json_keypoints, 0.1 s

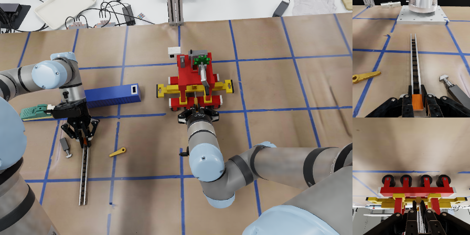R 529 -63 95, 78 1 -62, -2 100 -1, 12. L 438 347 17, -74 -6 -67, -8 100 -1, 21. Camera 178 -25 797, 41 4 -91, -2 -100 -6
{"right": {"points": [434.6, -64.1, 169.8, 529.0, -78.3, 95.4, 528.4, -46.8, 95.2]}, "left": {"points": [526.6, 354.9, 97.8, 436.4, 367.7, 17.1, 439.6, 327.0, 17.4]}}

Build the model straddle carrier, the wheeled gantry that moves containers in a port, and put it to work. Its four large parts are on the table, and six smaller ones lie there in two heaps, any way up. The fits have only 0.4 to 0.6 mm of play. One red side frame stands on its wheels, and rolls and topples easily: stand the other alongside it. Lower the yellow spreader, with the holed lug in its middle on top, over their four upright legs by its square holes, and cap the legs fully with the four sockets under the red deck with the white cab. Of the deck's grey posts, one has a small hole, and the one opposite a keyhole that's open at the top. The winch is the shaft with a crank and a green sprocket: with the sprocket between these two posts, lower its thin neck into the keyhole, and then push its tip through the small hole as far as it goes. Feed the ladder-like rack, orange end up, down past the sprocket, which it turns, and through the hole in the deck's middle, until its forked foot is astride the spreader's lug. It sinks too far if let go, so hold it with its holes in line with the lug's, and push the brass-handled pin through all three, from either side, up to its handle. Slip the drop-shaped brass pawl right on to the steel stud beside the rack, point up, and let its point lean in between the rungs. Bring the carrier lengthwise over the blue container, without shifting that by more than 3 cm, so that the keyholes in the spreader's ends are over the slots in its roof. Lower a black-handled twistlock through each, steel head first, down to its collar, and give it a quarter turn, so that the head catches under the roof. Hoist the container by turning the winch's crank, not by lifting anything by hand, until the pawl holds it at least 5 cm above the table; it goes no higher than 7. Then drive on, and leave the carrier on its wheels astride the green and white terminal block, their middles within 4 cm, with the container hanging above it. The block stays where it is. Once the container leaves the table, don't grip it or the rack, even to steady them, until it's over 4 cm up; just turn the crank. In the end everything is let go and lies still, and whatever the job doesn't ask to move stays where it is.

{"right": {"points": [434.6, -64.1, 169.7, 528.9, -72.6, 95.3, 528.5, -52.6, 95.2]}, "left": {"points": [526.4, 349.9, 128.9, 439.0, 351.1, 46.1, 440.1, 331.1, 47.1]}}
